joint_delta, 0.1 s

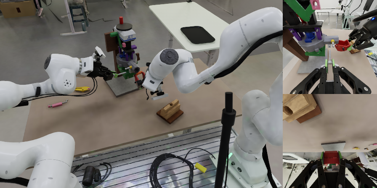R joints 79 -11 -32 -140 -53 147 -98, 404 -23 149, 55 10 -83, -15 99 2, 55. L joints -103 -66 85 -143 37 163 40, 492 120 190, 19 -84 -51, -98 -22 0, 19. Camera -397 231 834, 72 -21 -66, -28 -96 0

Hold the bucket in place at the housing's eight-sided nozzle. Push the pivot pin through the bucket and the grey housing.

R502502500506502505483460 L500500500500500500500481
